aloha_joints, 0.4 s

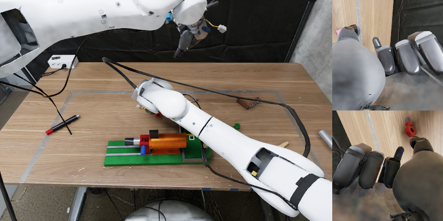R joints -22 -8 -53 -87 -90 6 55, 586 82 73, 25 -45 -86, -89 -45 -3, 20, tips -54 -150 226, -52 -176 224, -27 -140 130, -8 -146 121, 9 -152 116. L joints -32 21 89 -92 42 10 -58, 640 -20 298, 27 59 -76, 90 -44 -2, 32, tips -61 151 218, -61 192 218, -28 152 127, -8 158 118, 9 162 111. Camera 64 4 642, 67 3 -74, 2 -100 -2
[-0.562, 0.359, 1.555, -1.605, 0.736, 0.167, -1.017, 0.33, -0.061, 0.151, 0.218, -0.061, 0.192, 0.218, -0.028, 0.152, 0.127, -0.008, 0.158, 0.118, 0.009, 0.162, 0.111, -0.389, -0.144, -0.932, -1.515, -1.568, 0.103, 0.959, 0.21, -0.054, -0.150, 0.226, -0.052, -0.176, 0.224, -0.027, -0.140, 0.130, -0.008, -0.146, 0.121, 0.009, -0.152, 0.116]

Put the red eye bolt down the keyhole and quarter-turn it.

[-0.562, 0.359, 1.555, -1.605, 0.736, 0.167, -1.017, 0.35, -0.061, 0.151, 0.218, -0.060, 0.192, 0.218, -0.028, 0.152, 0.127, -0.009, 0.158, 0.118, 0.009, 0.162, 0.111, -0.356, -0.074, -0.970, -1.385, -1.584, 0.096, 0.933, 0.23, -0.054, -0.150, 0.226, -0.052, -0.176, 0.224, -0.027, -0.140, 0.130, -0.008, -0.146, 0.122, 0.009, -0.152, 0.116]
